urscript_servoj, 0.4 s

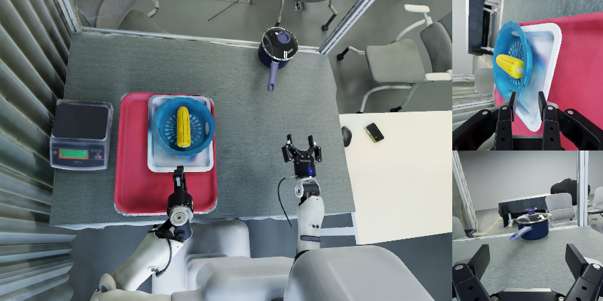R joints -2 -2 -8 -86 77 -10 2, 497 -288 182, 100 1 -1, 1 -99 -14, 88. L joints 3 22 -34 -130 -117 -32 -66, 356 151 187, 82 -5 -56, -56 -17 -81, 35. Camera 151 201 1140, 28 -20 -94, -5 -98 19
servoj([-0.0336, -0.0422, -0.1428, -1.4986, 1.3357, -0.1687, 0.0307]) # right
rq_move(0) # right
servoj([0.0460, 0.3865, -0.5914, -2.2737, -2.0380, -0.5544, -1.1549]) # left
rq_move(154) # left

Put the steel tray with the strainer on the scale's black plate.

servoj([-0.0484, 0.4199, -0.7667, -2.2061, -2.0538, -0.5555, -1.2720]) # left
rq_move(169) # left
